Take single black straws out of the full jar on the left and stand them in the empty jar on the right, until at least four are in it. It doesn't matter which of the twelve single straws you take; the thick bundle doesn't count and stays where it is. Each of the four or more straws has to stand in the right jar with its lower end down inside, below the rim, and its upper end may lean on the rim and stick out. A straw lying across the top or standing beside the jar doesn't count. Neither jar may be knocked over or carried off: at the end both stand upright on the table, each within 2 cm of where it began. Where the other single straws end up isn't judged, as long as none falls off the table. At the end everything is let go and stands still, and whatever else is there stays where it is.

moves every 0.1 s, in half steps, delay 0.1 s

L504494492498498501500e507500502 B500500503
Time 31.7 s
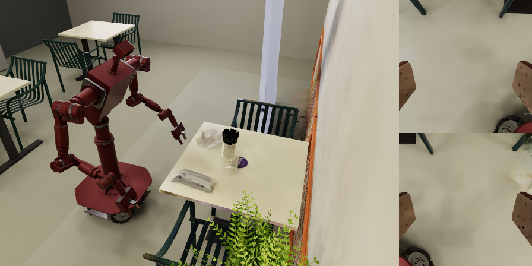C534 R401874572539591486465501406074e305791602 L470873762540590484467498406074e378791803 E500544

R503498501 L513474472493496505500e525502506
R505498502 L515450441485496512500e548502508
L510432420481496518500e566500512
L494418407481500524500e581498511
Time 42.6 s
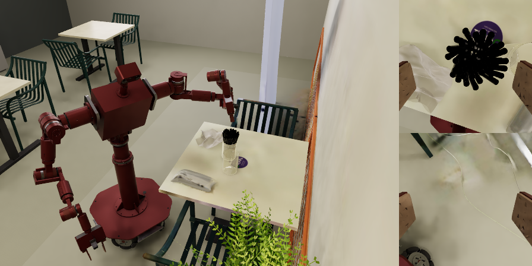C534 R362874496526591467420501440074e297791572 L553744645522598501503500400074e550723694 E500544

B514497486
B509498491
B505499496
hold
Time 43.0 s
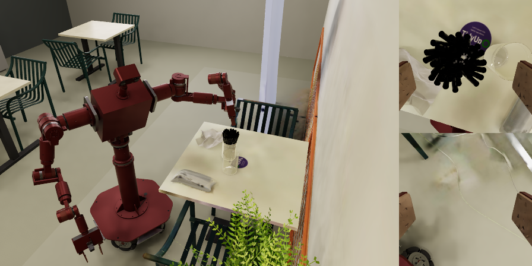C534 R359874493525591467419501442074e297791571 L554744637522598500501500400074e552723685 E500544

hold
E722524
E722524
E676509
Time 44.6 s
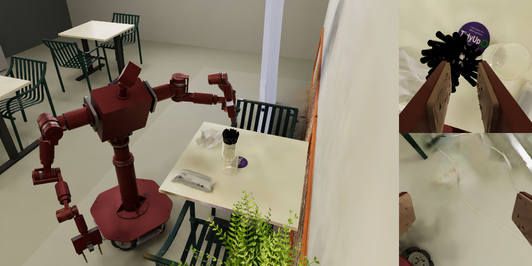C534 R359874493524591466418501442074e296791571 L554744636522598500500500400018e553723684 E544549

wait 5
L495506497502502501500e501500496
L483526488512508505500e501496485
L466546479523514511500e502492473
L456562478530518513500e501490463
L448570481532518515500e500492459
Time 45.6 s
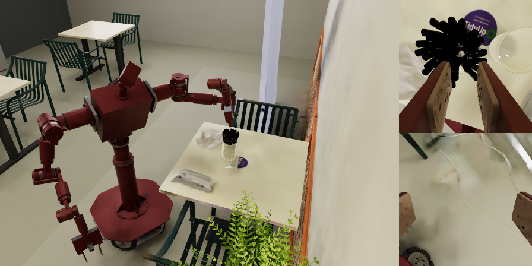C534 R359874493525591466418501442074e296791571 L549751633517598510493512401018e553722680 E544549

L446570490534516514500e500492457
L451564499532512513500e499492459
L460550505525508510500e498494467
L476530504516506506500e497498480
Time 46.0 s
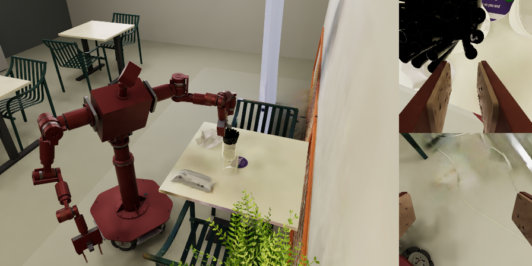C534 R359874493525591466418501442074e296791571 L539766632509594532480534408018e553720672 E544549

L492510500507502503500e500500492
hold
hold
hold
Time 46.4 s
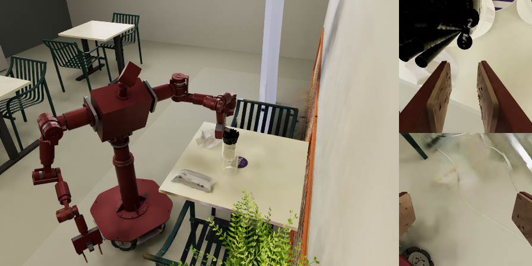C534 R359874493525591466418501442074e296791571 L537768632508593537478538410018e552720670 E544549

hold
L509514504e501504512
L525540510e501510529
L528544512e501512531
L514522507e499506515
L504504501
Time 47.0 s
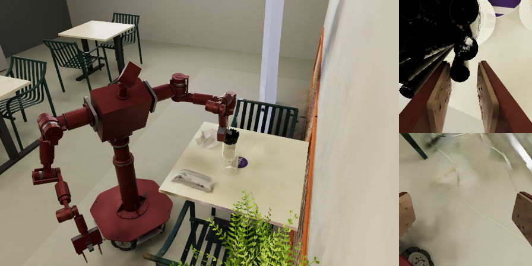C534 R359874493524591466418501442074e296791571 L540774633508593537478537410018e553721673 E544549

hold
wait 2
L500500500500502500495
L500500500500500500495
L500500500500500500494
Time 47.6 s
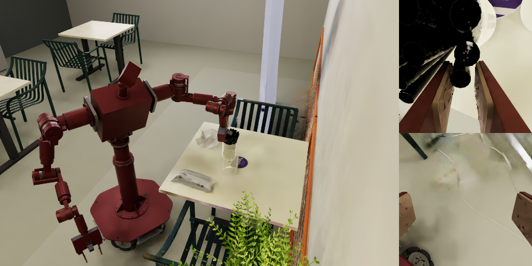C534 R359874493524591466418501442074e296791571 L541774633508593537478538410014e553721673 E544549

L500502500500500500495
L500502500500500500495
L500500500500500500495
L500500500500500500495
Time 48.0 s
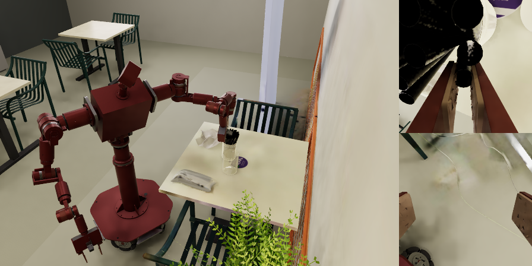C534 R359874493524591466418501442074e296791571 L541774633508593537478538410008e553721673 E544549

L500500500500500500506
hold
L499490496
L498478492
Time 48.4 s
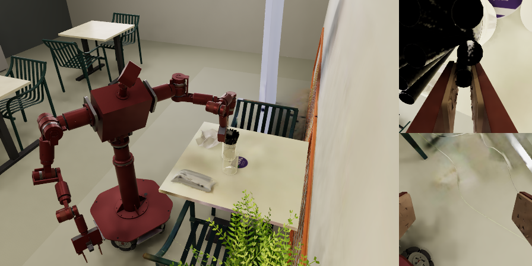C534 R359874493524591466418501442074e296791571 L541774633508593537478538410008e553721673 E544549

L498474490
L498474490
L498474490
L498474490
